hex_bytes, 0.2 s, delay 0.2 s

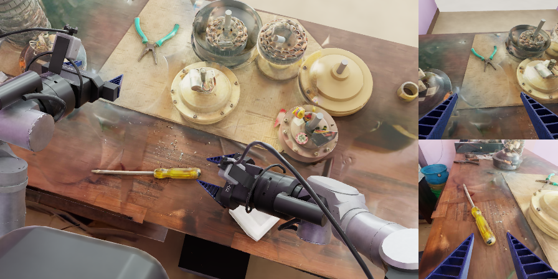R -9 891 279, -82 41 41, 42 -7 91, 55. L -245 765 475, 31 57 76, 93 -3 -36, 103. Camera 972, 0 93 37, 100 0 0

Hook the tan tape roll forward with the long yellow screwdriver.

7F57E38A09517A477A7AC800800800800800800000
